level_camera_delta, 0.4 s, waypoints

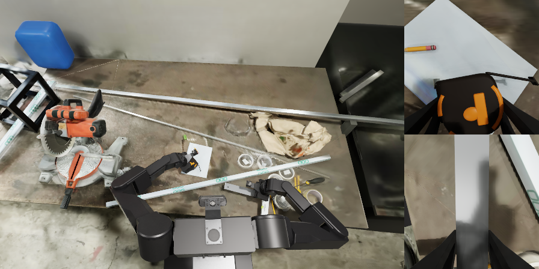R 281 1309 412, -34 93 10, 25 -1 97, 38. L -74 1348 604, 46 85 24, 47 -1 -88, 65. Camera 1385, 0 86 52, 100 1 0

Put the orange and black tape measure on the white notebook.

R490555506500501500462 L502509498499502501460
